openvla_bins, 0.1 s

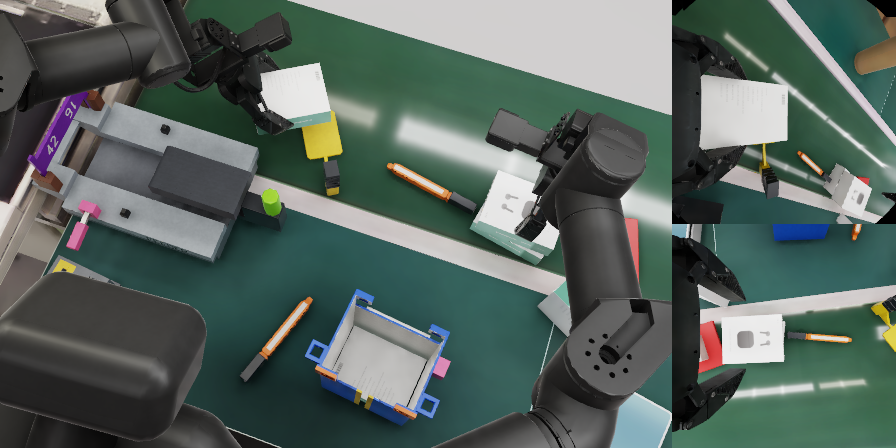R 313 -32 1178, -9 33 94, 45 -83 33, 108. L -86 -207 1281, 52 23 82, 20 91 -38, 98. Camera 1200, 0 -34 -94

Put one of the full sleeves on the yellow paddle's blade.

130 129 128 128 130 126 255 129 128 130 130 128 129 221
